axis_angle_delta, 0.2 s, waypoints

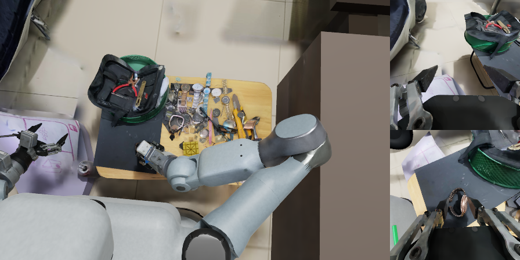R 256 30 28, 29 57 -76, 89 -46 0, 46. L 292 330 108, 76 -22 -61, -27 -96 1, 101. Camera 136 -178 1120, 19 2 -98, 9 -100 0

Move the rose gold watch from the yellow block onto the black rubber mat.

right position: -0.1 0.0 -0.7; rotation: -0.02 -0.25 -0.97 0.3; gripper: 7.0
